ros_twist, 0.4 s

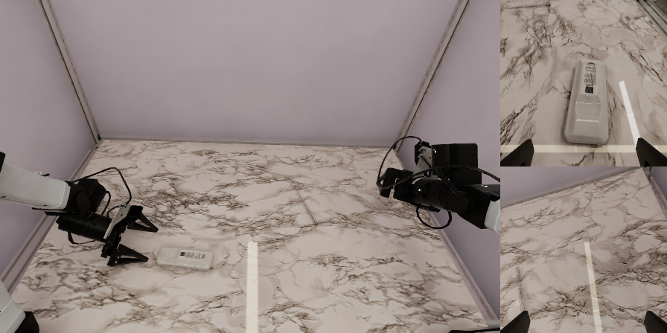R 358 -369 173, 77 5 -64, -12 -97 -22, 94. L 257 241 54, -3 -89 -45, -100 0 5, 85. Camera -148 15 663, 76 -2 -65, 0 -100 4

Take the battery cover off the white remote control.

right_twist: {linear: {x: 0.000, y: 0.000, z: 0.000}, angular: {x: 0.00, y: 0.00, z: 0.00}}
right_gripper: {position: 0.094}
left_twist: {linear: {x: 0.003, y: 0.000, z: -0.026}, angular: {x: -0.03, y: -0.04, z: -0.13}}
left_gripper: {position: 0.085}
